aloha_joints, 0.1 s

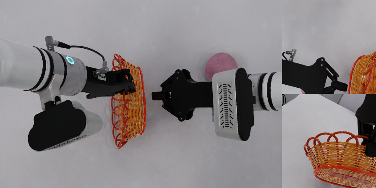R joints 47 119 -75 -26 -104 -68 44, 386 15 89, 11 80 -59, 89 18 42, 0. L joints -36 -82 132 92 110 43 -64, 375 66 136, 28 -52 -81, -17 80 -57, 7. Camera 105 10 781, 38 5 -93, 12 -99 0
[-0.632, -1.439, 2.300, 1.604, 1.918, 0.759, -1.120, 0.11, 0.823, 2.074, -1.304, -0.450, -1.821, -1.192, 0.760, 0.00]

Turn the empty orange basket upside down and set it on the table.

[-0.635, -1.438, 2.300, 1.605, 1.919, 0.758, -1.119, 0.00, 0.820, 2.080, -1.304, -0.456, -1.822, -1.190, 0.761, 0.00]
